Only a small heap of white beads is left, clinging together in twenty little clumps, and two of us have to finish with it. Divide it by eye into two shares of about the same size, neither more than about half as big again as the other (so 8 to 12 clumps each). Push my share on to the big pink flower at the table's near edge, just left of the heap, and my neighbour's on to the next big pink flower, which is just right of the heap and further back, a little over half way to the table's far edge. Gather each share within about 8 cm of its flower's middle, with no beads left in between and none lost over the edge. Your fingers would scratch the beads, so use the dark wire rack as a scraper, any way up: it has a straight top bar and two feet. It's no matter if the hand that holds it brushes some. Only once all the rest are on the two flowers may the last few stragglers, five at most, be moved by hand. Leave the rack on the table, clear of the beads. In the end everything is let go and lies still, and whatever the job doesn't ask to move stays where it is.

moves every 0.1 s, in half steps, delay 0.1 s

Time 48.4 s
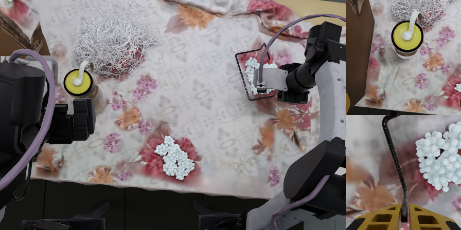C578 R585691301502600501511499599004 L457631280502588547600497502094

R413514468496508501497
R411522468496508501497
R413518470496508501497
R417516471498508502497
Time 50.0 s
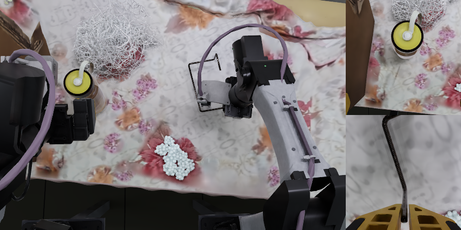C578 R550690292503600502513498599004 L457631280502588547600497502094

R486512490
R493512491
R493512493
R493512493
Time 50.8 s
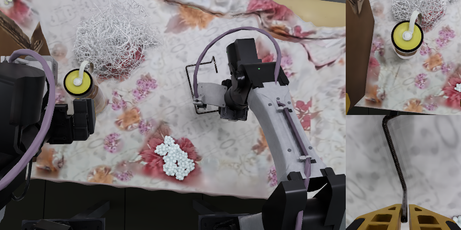C578 R548691291503600500515499599004 L457631280502588547600497502094

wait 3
R498518500
R498538500
R499550496
R501558492
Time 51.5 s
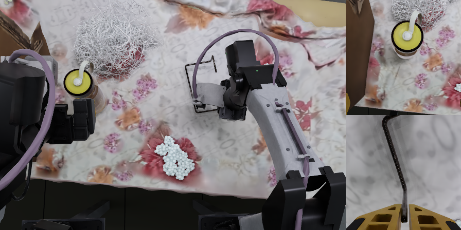C578 R548694292503600503515497599004 L457631280502588547600497502094

R501544492
R501530492492500499497
R501520494494500499525
R501518496494500501525
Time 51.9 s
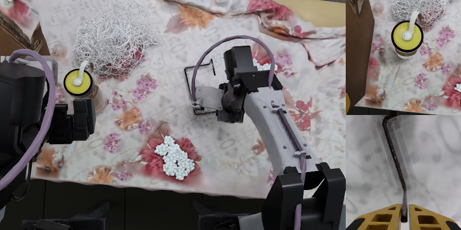C578 R548698291503600504515496599008 L457631280502588547600497502094

R501518496494500499516
R501518494492498499500
R501518494494498499500
R501512496
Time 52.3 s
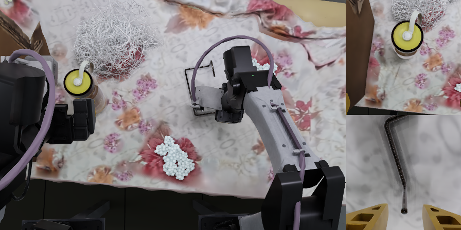C578 R548699291503600503515497599028 L457631280502588547600497502094

R500484498498500500514
R500460500498500500514
R499424506502500500507
R497390521508500501500
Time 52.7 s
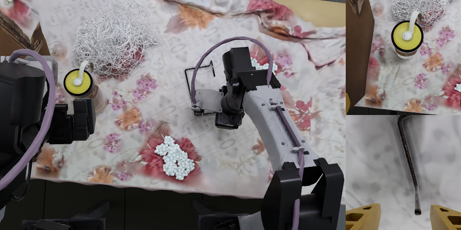C578 R548700289503600498515501599042 L457631280502588547600497502094

R498386527512500502500
R497394525516500502500
R497424521516500502500
R498448516514500502500
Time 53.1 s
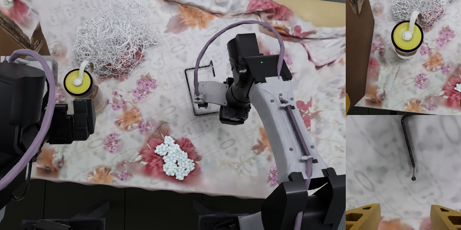C578 R548687289504600496515504599042 L457631280502588547600497502094

R498462512512500502500
R497466510510500503500
R497466510510500503500
R497466510510500503500
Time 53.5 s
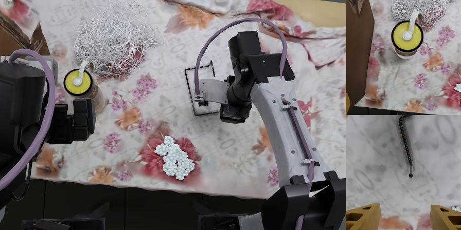C578 R548685290504600497515502599042 L457631280502588547600497502094

R497470510510500503500
R499480506506500501500
R498492502
hold
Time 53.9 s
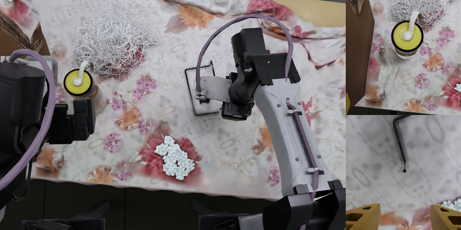C578 R548681291503600502515498599042 L457631280502588547600497502094

hold
hold
hold
hold
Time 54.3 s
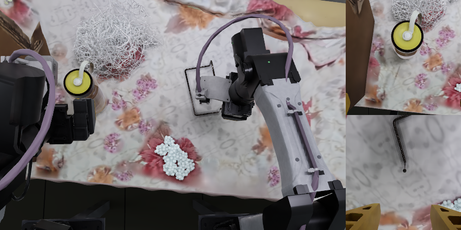C578 R548680291503600502515498599042 L457631280502588547600497502094

hold
hold
hold
hold
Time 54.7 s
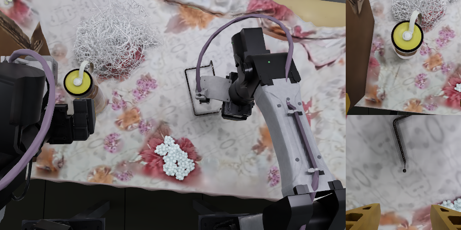C578 R548680292503600502515498599042 L457631280502588547600497502094

hold
hold
hold
hold
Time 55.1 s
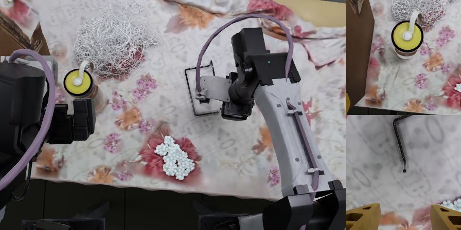C578 R548680291503600502515498599042 L457631280502588547600497502094

done
